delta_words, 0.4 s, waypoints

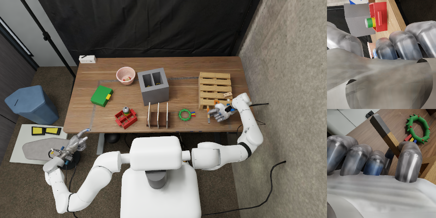R 313 1282 625, -95 26 -14, -28 -95 16, 11, tips -44 -159 215, -46 -192 218, -19 -163 137, 2 -167 131, 22 -172 125. L -511 1220 439, 96 -7 27, -17 65 74, 91, tips -54 115 214, -58 225 215, -11 152 136, 10 155 132, 31 158 127. Camera 1350, -1 89 46, 100 1 0

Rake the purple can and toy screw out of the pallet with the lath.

R right 19 up 2 near 11 tipnear 1 close 11t500500500i500500500r500500500 L right 0 open 1t500500500i500499500
